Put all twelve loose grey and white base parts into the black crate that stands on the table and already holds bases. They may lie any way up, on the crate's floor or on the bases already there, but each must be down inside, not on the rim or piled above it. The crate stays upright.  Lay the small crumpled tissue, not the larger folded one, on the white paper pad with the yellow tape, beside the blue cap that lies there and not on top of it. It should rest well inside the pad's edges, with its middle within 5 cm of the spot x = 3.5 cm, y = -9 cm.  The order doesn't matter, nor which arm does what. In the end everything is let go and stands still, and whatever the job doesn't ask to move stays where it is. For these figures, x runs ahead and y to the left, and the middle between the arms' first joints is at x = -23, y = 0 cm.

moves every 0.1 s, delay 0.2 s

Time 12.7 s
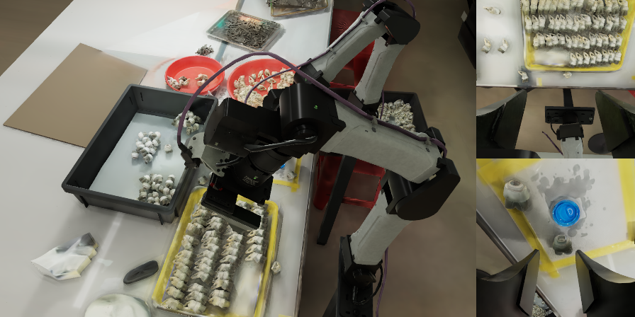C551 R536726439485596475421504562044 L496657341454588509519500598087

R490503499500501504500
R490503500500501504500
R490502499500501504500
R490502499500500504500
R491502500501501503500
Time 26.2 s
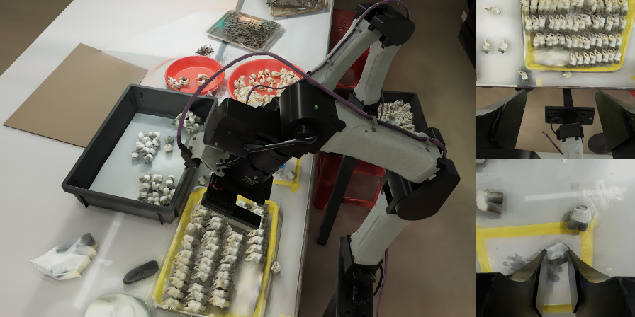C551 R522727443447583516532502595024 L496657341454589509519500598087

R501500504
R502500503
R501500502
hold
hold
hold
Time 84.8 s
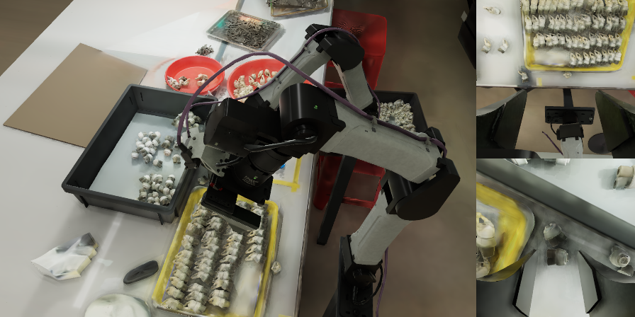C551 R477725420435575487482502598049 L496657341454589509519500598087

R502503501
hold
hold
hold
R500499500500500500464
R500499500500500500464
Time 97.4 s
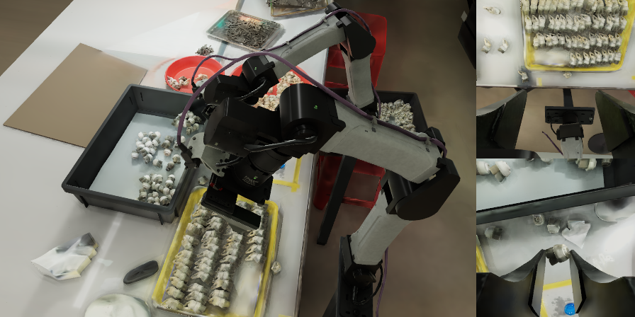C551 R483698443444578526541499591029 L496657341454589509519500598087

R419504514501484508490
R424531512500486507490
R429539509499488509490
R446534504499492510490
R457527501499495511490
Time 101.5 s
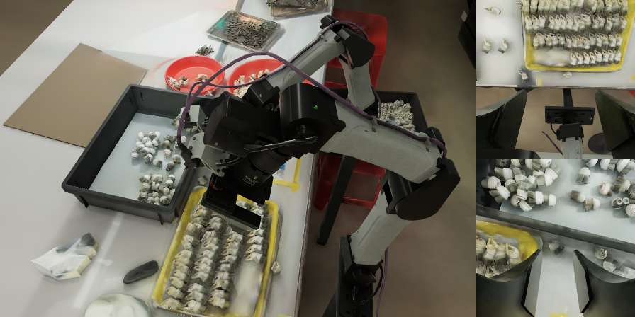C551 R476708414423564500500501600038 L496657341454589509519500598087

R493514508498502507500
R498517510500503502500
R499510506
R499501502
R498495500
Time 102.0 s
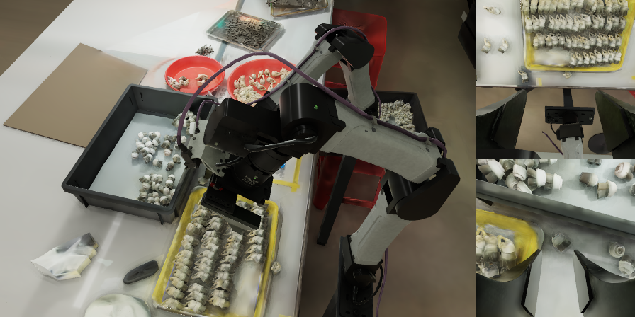C551 R477716417422562500501501600038 L496657341454589509519500598087

R498495501
R499495501
R499496501
R499495501
R499495501
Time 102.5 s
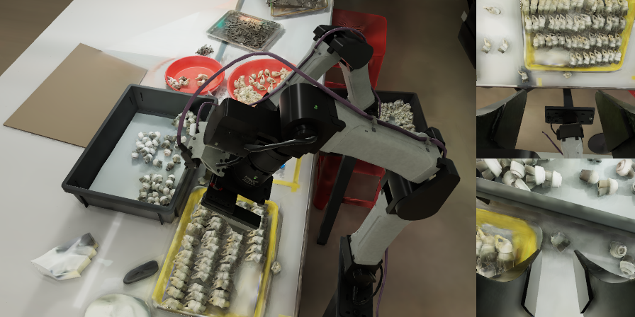C551 R477716416421562500501502600038 L496657341454589509519500598087

R499495501
R499496501
R499496501
R499496501
R500496501
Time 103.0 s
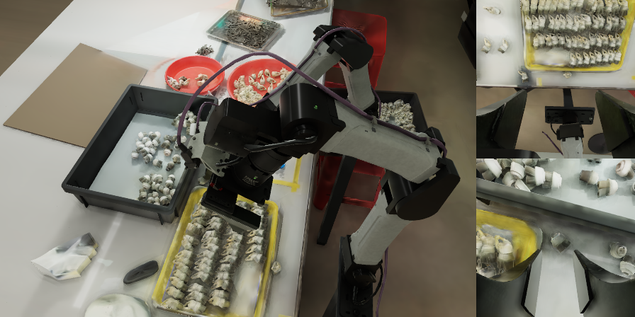C551 R476716417421561500502502600038 L496657341454589509519500598087

R500497500
R500497500
R500497499
R500497499
R500497499
R500497499
R500497499
R500497499
R500497499
R500497499
R500497500
R500498500
R494503499499500501500
R489510498499499502500
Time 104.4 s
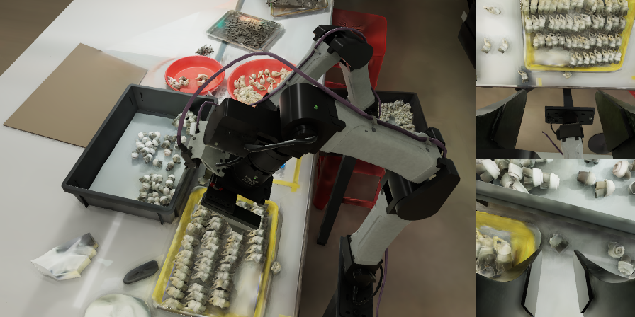C551 R476716417421561501502501600038 L496657341454589509519500598087

R487518498
R485528500
R487537502
R490542503502499496500
R493536502502499496500
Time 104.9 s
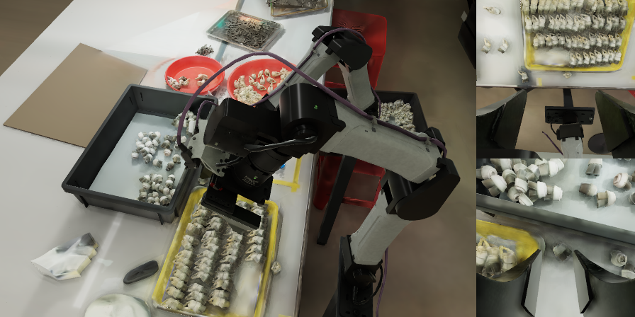C551 R473718417418558501503504600038 L496657341454589509519500598087

R495529500502499496500
R495522500502498497500
R495519500502498497500
R495517500501498497500
R495518500501498497500
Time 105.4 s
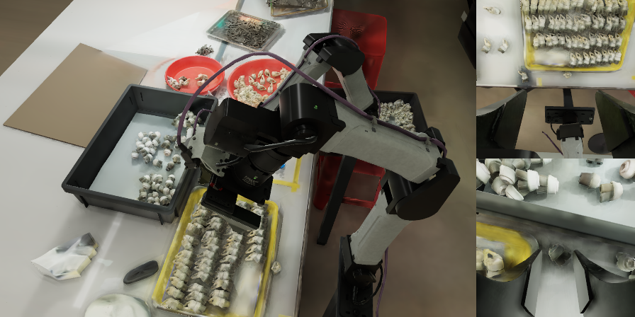C551 R472722417419559501504503600038 L496657341454589509519500598087

R495518500501498497500
R496518499502498497500
R496515498501498497500
R497506497
R497499497
R498497498
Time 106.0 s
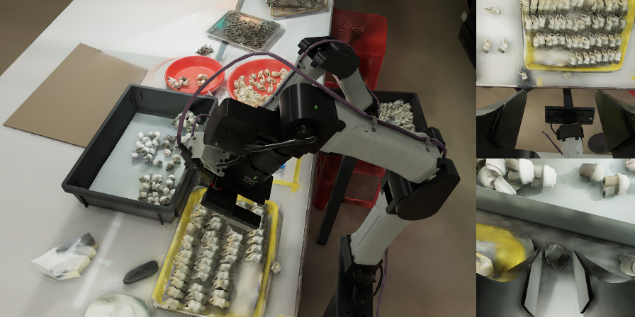C551 R471727418421561502503501600038 L496657341454589509519500598087

hold
hold
hold
hold
hold
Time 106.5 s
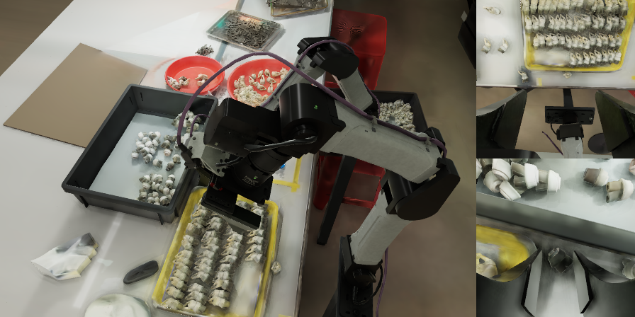C551 R471726417421561501502502600038 L496657341454589509519500598087

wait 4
R501501501501500500475
R501501501501500500475
R501501501501500500485
R501501500500500500492
R501501500500500500492
R501501500500500500492
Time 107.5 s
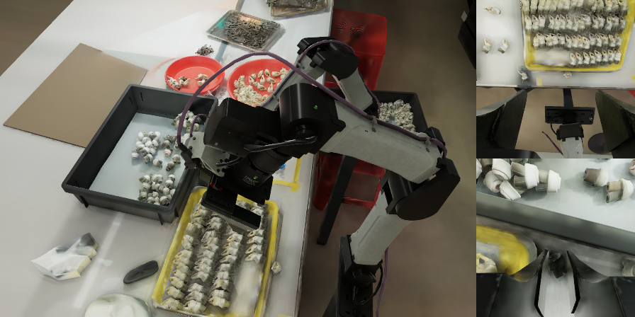C551 R471726417421561501502502600021 L496657341454589509519500598087

R510489503501501498480
R519477505502502496490
R532456510504505494490
R541434515506507494490
R526420516504509498490
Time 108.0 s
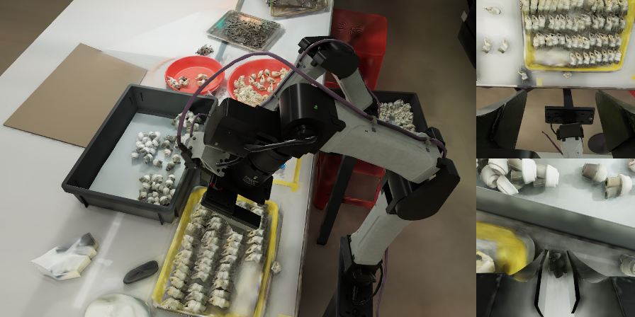C551 R475721419424565503503499600021 L496657341454589509519500598087

R508420514503509502490
R479442520501509501490
R463466528501510498490
R447494538500512495490
R439523542500512491490
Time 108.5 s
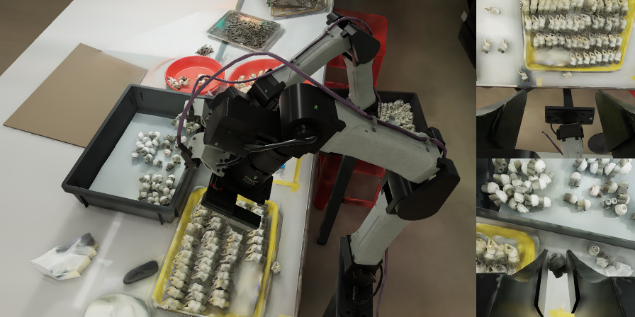C551 R471693421420559507509501600021 L496657341454589509519500598087

R443548537499509490490
R448555529498507493490
R463552518498504497490
R473544510498502501490
R487535503498501501490
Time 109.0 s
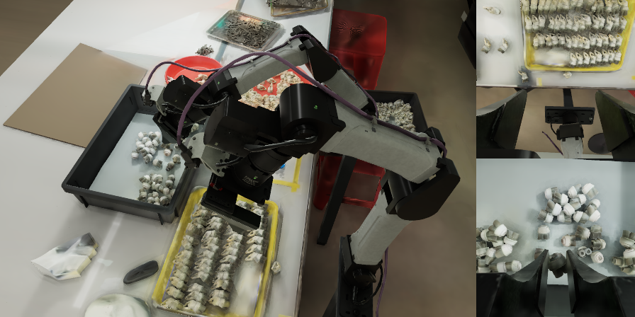C551 R445707437425564519525500597021 L496657341454589509519500598087

R492526499498500501490
R496517499
R498514499
R500513500
R500513500
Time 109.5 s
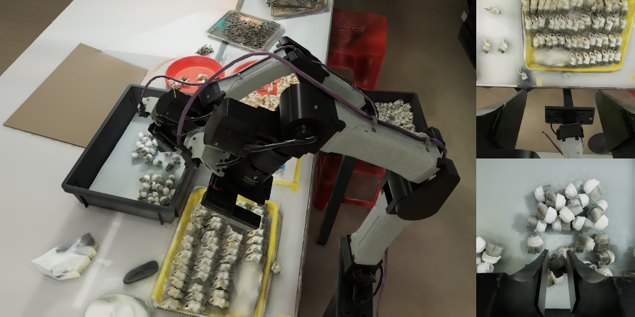C551 R443714438426564520526500597021 L496657341454589509519500598087

R501514500
R501514500
R502513500
R501511501
R500505500
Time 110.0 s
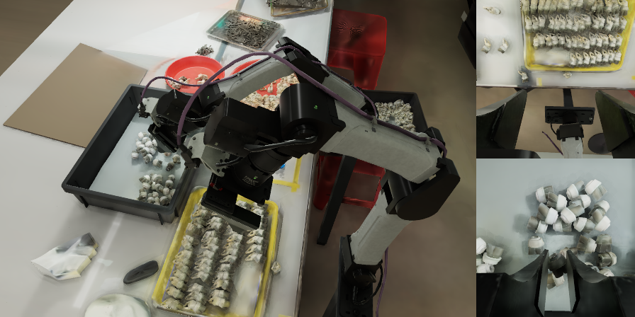C551 R443717438426565519526500597021 L496657341454589509519500598087

hold
R499497499
R499497499
R500498500
R500498500
R500498500
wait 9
R500498500
R500498500
R500498500500500500514
R500497500500500500513
R499497500500500500511
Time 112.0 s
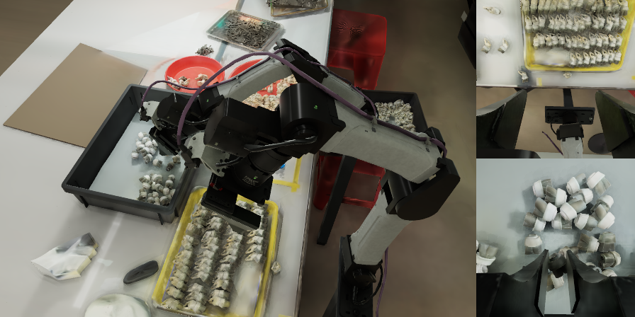C551 R443718438427565519526501597027 L496657341454589509519500598087

R500497500
R500497500
R500498500
R501489499
R502480499
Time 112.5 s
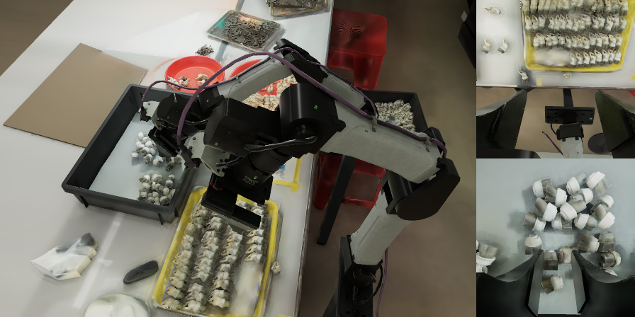C551 R443718438427565519526501597033 L496657341454589509519500598087

R509459498500496501513
R516437496499492503513
R531420496499484507508
R546415497500477509500
R558431500501471509500
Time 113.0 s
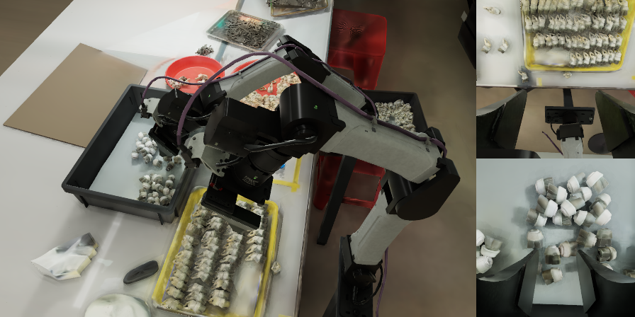C551 R447709438426566514521502598046 L496657341454589509519500598087

R558447499501468510500
R559472501502468510500
R559487501502468511500
R547505501502474511500
R533515500501479512500
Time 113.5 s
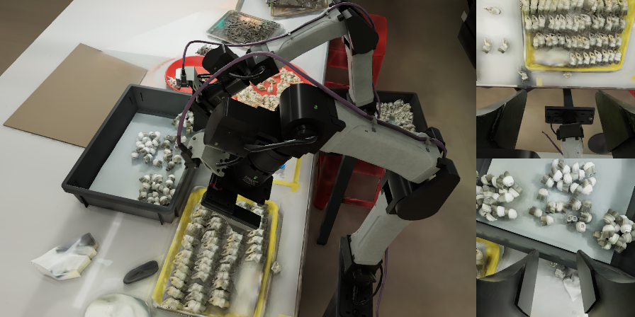C551 R477695444422562487487503599046 L496657341454589509519500598087

R511528498500485510500
R498539497500488508500
R495535498501493504500
R500537499502496499500
R503523498501497499500
